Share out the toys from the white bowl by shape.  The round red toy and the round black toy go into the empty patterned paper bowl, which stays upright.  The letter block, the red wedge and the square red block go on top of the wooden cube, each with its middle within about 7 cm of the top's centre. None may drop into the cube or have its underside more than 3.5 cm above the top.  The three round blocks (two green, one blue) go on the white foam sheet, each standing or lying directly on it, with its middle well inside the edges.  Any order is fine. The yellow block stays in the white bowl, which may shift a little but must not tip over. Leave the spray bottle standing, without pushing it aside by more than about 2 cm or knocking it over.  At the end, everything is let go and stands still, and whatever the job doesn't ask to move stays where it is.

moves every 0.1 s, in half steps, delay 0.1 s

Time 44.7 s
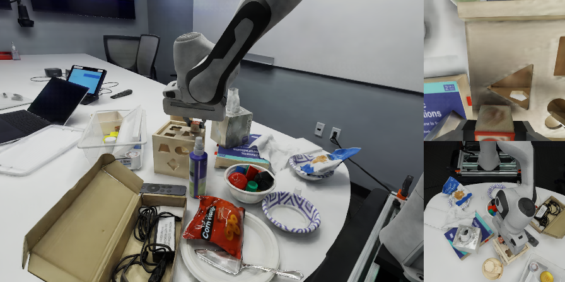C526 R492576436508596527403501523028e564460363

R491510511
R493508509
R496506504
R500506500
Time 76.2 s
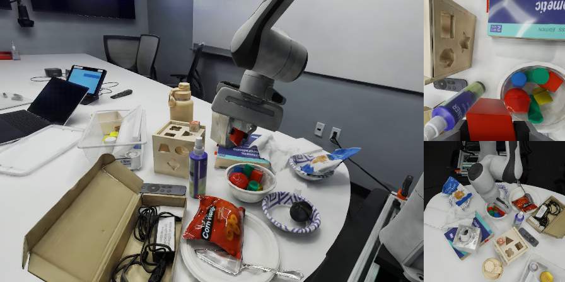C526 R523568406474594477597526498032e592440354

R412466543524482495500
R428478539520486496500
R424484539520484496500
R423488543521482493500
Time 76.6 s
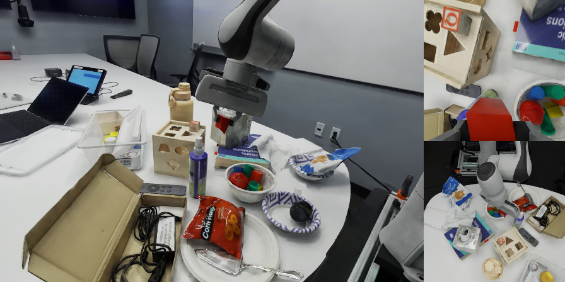C526 R512561410478596485597524510032e590441354

R413486548525478493500
R428492539520484496500
R432498536519480490500
R440502537522474483500
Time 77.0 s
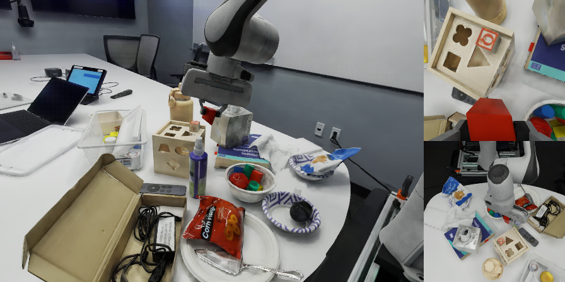C526 R502557415481598494595520523032e586443354

R440502539525468477500
R436502540527464475500
R438506539527462473500
R440510539527462473500
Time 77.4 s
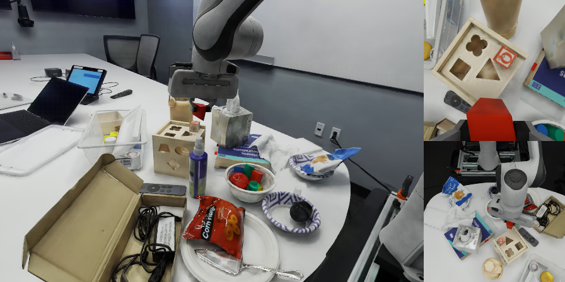C526 R495556419492600504591505541032e580445355

R444516541527464473500
R446518541527464473500
R452522538529462472500
R454522534529462470500
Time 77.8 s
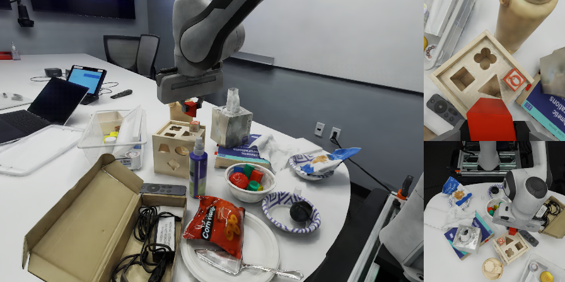C526 R488557423505598520579484559032e571450354

R459524531529460470500
R463524529527460471500
R465528528527460471500
R467530528525460471500
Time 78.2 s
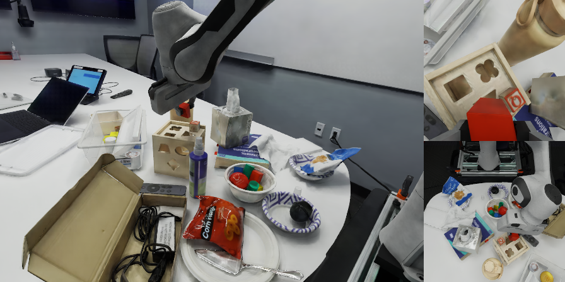C526 R484559426512593535566466567032e565454353

R469544528518470478500
R473552523509482487500
R477554523503490492500
R479548523502492496500
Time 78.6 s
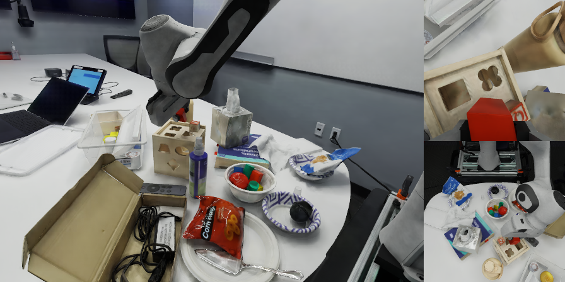C526 R480565428516588544554454571032e560460352

R480540522502492498500
R480534520500494500500
R484530520
R484528518
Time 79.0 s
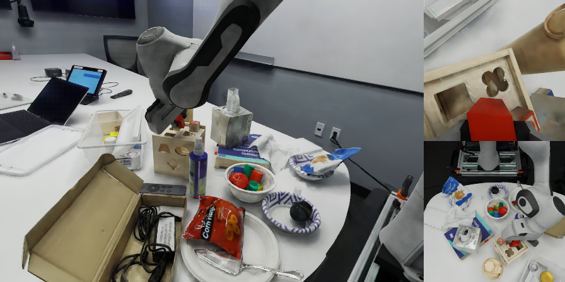C526 R479569428517587545552453571032e557463352

R484528518
R484530518
R486526516
R488522516
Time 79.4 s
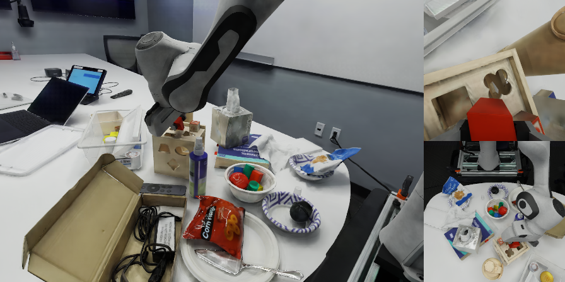C526 R479572429517587546551452571032e555465352

R487518514
R487514512
R489512511
R491512509
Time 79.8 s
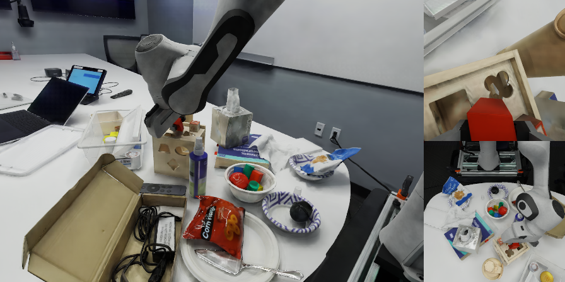C526 R478573430517587546551452571032e554466353

R493512505
R496508500
R498504498
hold
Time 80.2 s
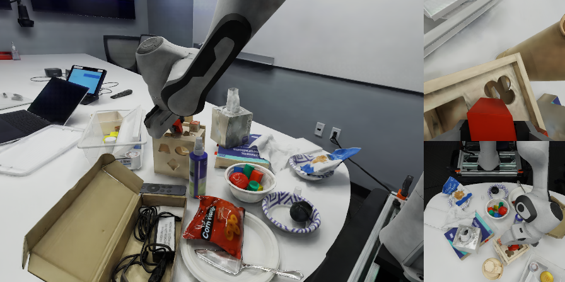C526 R477574431516588546551453572032e554467354

R500496496
R502496498
R502496498
R502498498
R504498498
R504498498
R504498498
R504498498
R504498498500500500514
R504498498500500500512
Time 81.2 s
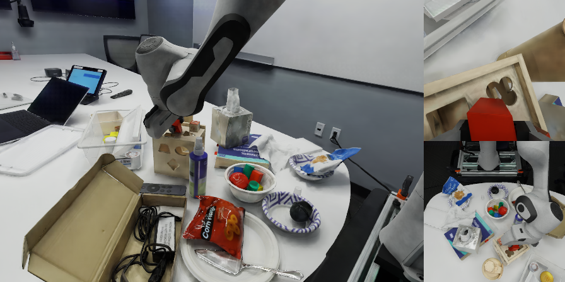C526 R477575431516588545551454572033e553467354

R504498498500500500509
R504498498
R504498498
R504498498
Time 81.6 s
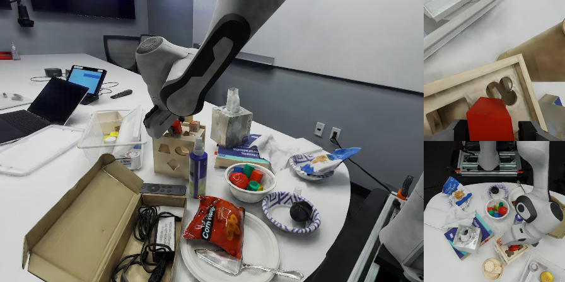C526 R477575431516588545551454572041e553467354

R504498498
R504498498
R502498498
R502498498
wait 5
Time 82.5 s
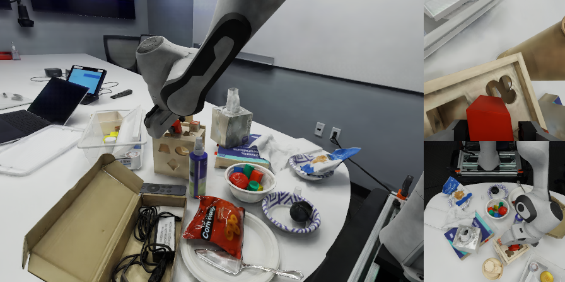C526 R477574431516588545551454573041e554467354

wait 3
R505484493
R512470484
R527452471496506504500
R542440463493512507500
R559434455486524516500
R571432449480534522500
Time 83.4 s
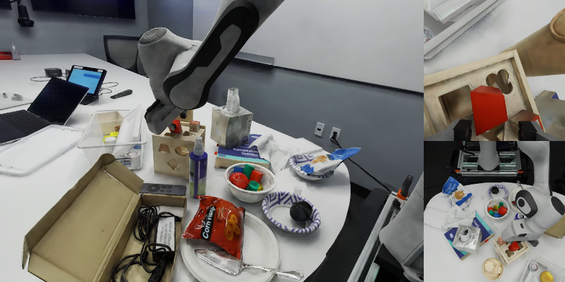C526 R479569427514589543553457573041e558462352

R578436446479536525496
R582442444479536525500
R576452447480532522500
R578464444480532522500
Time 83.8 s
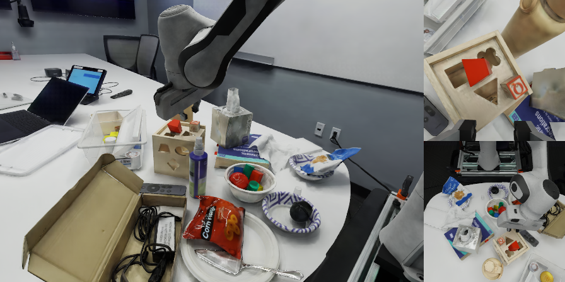C526 R489560421510594532568470567034e570451351

R578476444482530522500
R578482444482530522500
R580494442486526518500
R582500442488524516500
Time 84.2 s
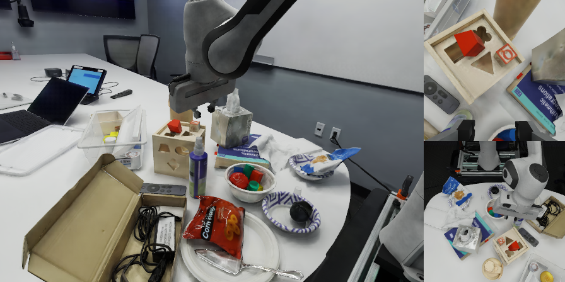C526 R500557413505597523579482559036e582443350

R582506442487522514500
R563504456491518511500
R562510459493516509500
R560516459493516509500
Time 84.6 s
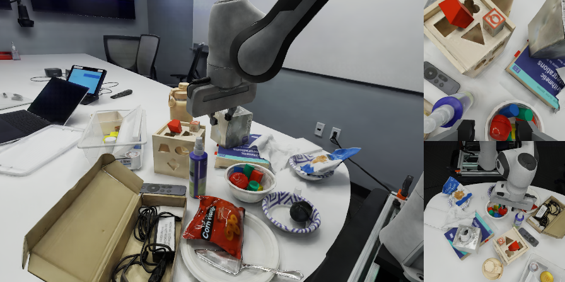C526 R512559404502599516584490553036e593439349

R565522454493516509500
R554518465495514509500
R554522465493516509500
R555528467493518509500
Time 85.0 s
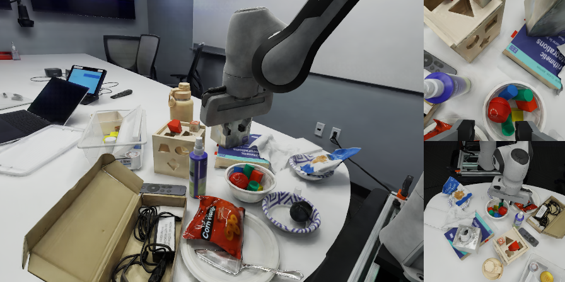C526 R521563397500599512587494549036e599437348

R558536465491522511500
R547530472493518509500
R544540477495516507500
R538548479495514507500
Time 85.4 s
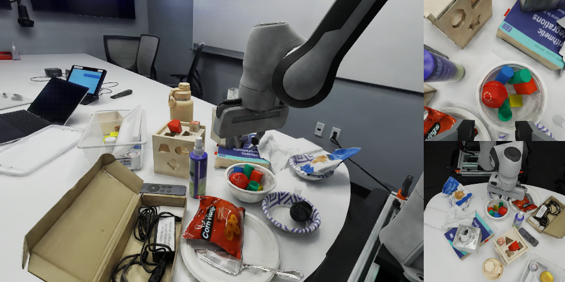C526 R530570391497600508590499544036e601437348

R534558482497512506500
R527554489498508504500
R514560496
R503562506
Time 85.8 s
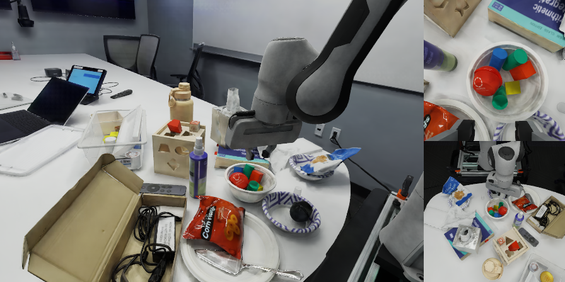C526 R536576386494600505592504539036e600437348

R493560511
R492558515
R490546517
R488540518
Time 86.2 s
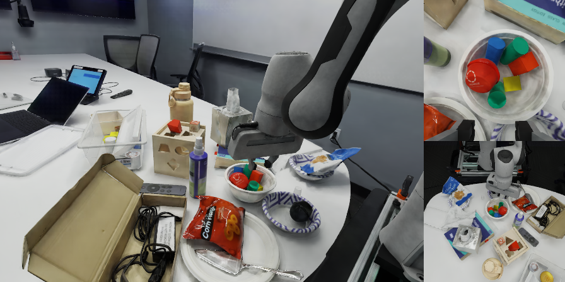C526 R539583384494600505592504538036e592439349

R484534518
R482532518
R482532518
R482534518
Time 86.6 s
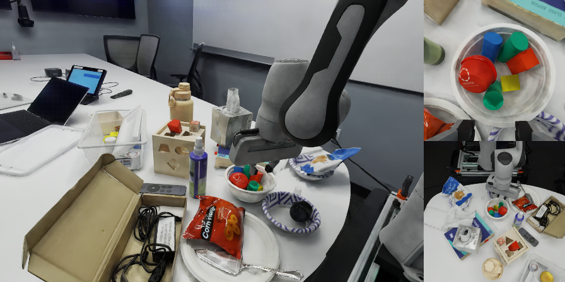C526 R539586384494600506592503538036e588441350

R482536516
R480532516
R480528514
R478522515
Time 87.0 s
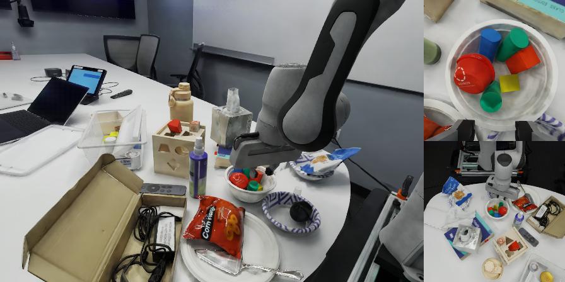C526 R540588385494600506592503538036e586442351

R478518515
R478516515
R478516515
R482516514
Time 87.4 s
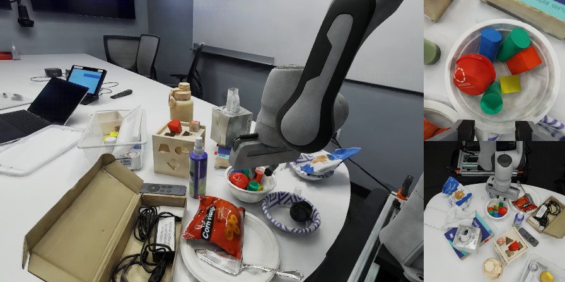C526 R539589385494600506592503538036e585442351

R487514512
R495510507
R498504502
hold
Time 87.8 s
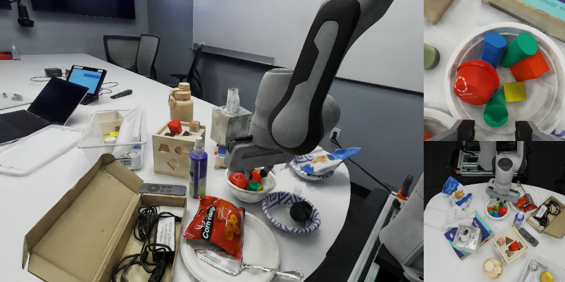C526 R537591387495600506592502538036e581444353

R502494498
R502492498
R502492498
R502492498
R502492498
R502492498
R502492498
R502492498
R498502500500492496500
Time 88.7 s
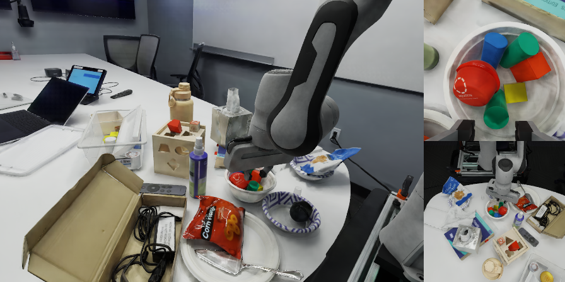C526 R537591387495600507592502538036e581445353

R494512503499486490500
R495530505499486490500
R495542505499490490500
R493552505501494492500
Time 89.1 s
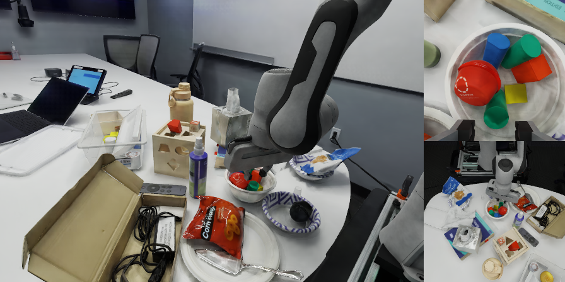C526 R537591387496600506591501542036e580445353

R495558505501496492500
R493558507501496494500
R493556509
R493552511
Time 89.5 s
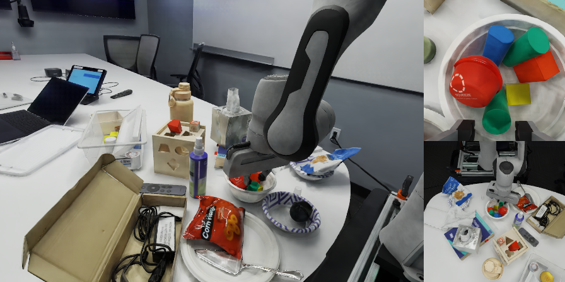C526 R537595387497600506590500544036e577447354

R493548511
R493540509
R497534506
R500528502
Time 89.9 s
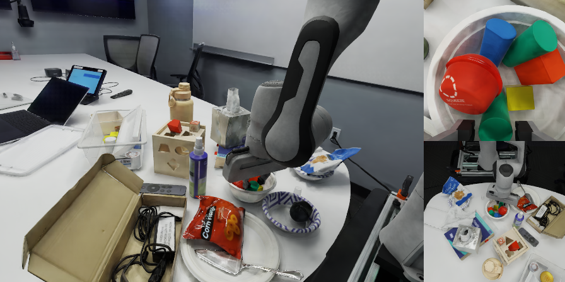C526 R537599387498600506590499544036e574449356

R500526502
R500524502
R500524502
R500524502
R500524502
R500524504
R500522504
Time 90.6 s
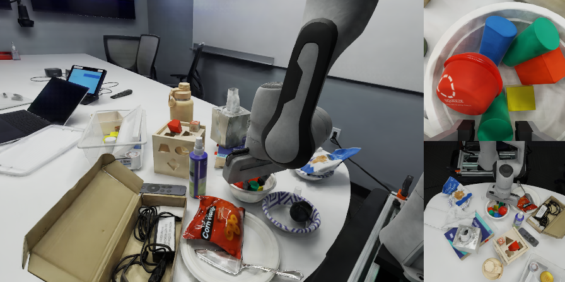C526 R537599387498600506590499544036e573450356

R496518504
R496512502
R494506501
R494502501
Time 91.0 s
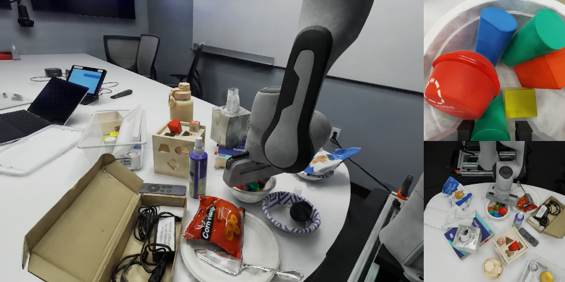C526 R537602387499600507589498545036e571452357

R496498498
R498496498
R500496498
hold
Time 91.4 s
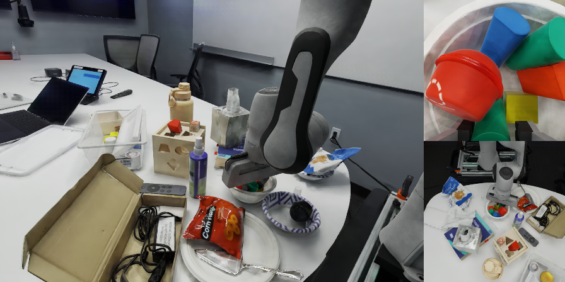C526 R537602388499600507589498545036e570452358

hold
hold
hold
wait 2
R500496498500502500494
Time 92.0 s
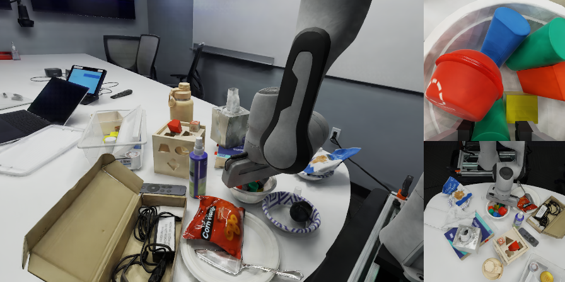C526 R537602388499600507589498545036e570452358

R500496498500502500494
R502496498500500500489
R502496498500500500489
R502496498500500500494
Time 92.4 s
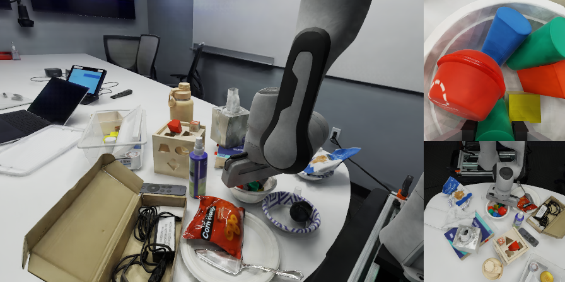C526 R536602388499600507590498544029e570452358

R502496498500500500494
R501480492500500500494
R500464484500500500504
R501442478
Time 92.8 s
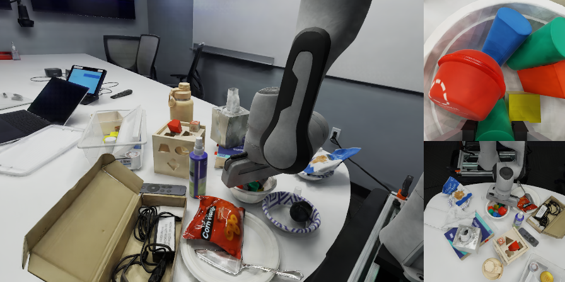C526 R536602387499600507590498544029e571452357

R505426473
R509406475
R511392477
R512384480
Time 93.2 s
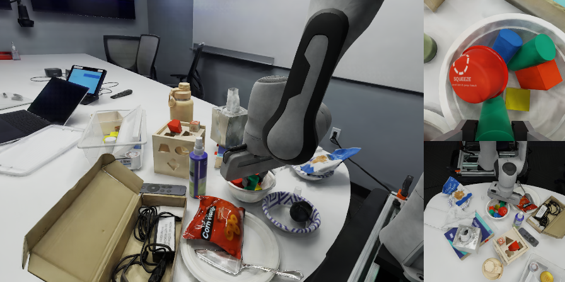C526 R535594386500600508589497544029e577446351

R512382482
R514414482494502503500
R514448482493502505500
R514476486492500503500
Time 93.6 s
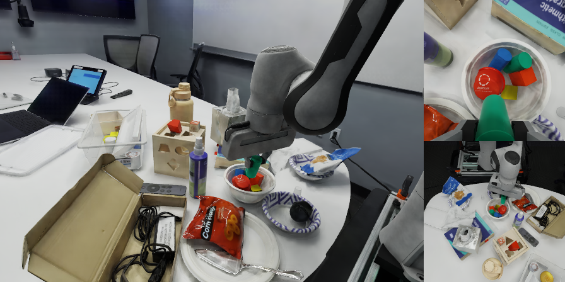C526 R535578385499600508590498544029e594438348

R513496488
R509502493
R505502495
R504500498
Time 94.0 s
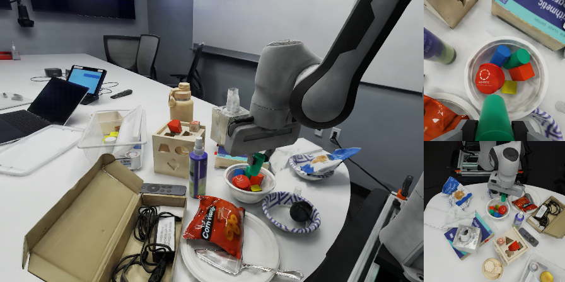C526 R536577384498600507590499544029e599437348

hold
hold
hold
hold
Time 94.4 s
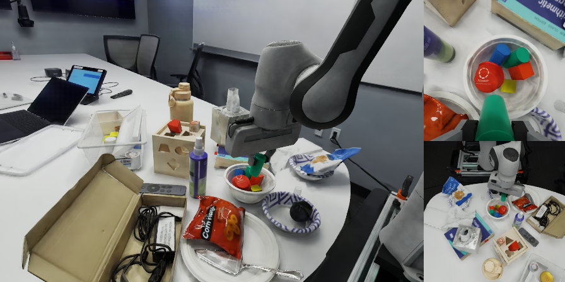C526 R537577384499600506590498544029e599437348

hold
hold
hold
R510494513
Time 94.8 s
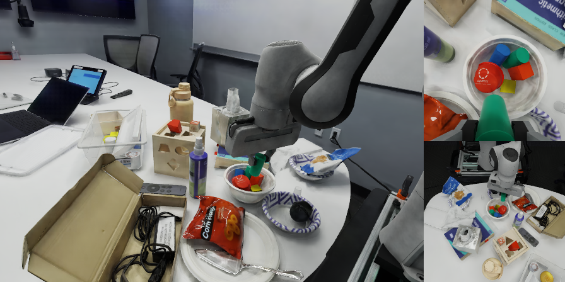C526 R537577384499600506589498545029e599437348

R522492530
R538488552
R553486570498502498500
R555486570496500498500
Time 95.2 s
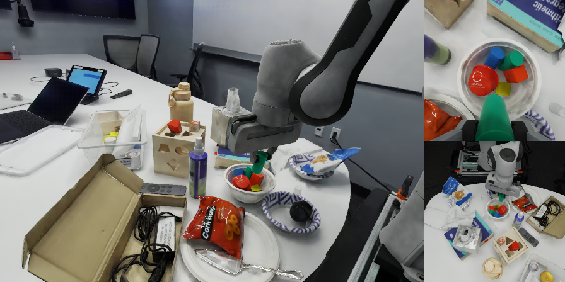C526 R539577388499600506590498544029e600437349

R557486574
R555486576496500498500
R556486578
R544488563
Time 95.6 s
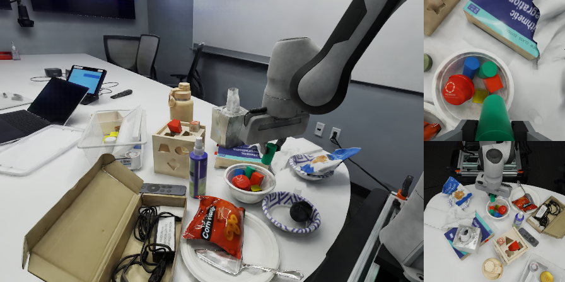C526 R549575399501600502590498545029e605436352

R542486568498500498500
R543486573
R548486583498500496500
R541488574
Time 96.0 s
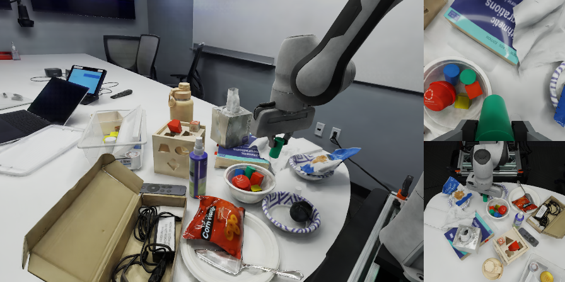C526 R555574406501600501589499545029e608436353

R543490577
R548492581500502496500
R553494588499502494500
R548496579499502492500
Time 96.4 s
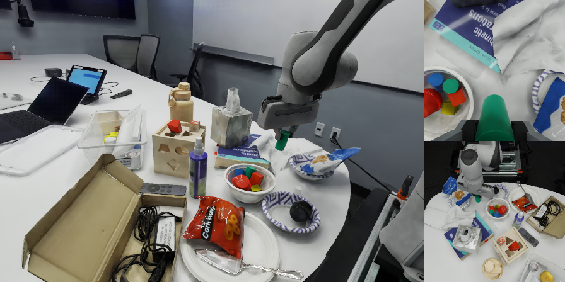C526 R562572415500600498589501545029e610436354

R550502585501502490500
R553508590503500488500
R560514600502500486500
R553516588502500486500
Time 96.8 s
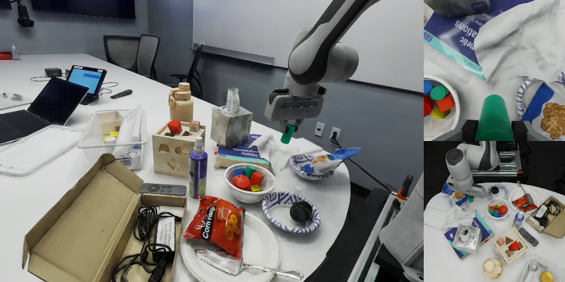C526 R569570425498600495590504544029e608437356

R557520592502500484500
R557524594502500484500
R562526599500500484500
R552526584500500484500
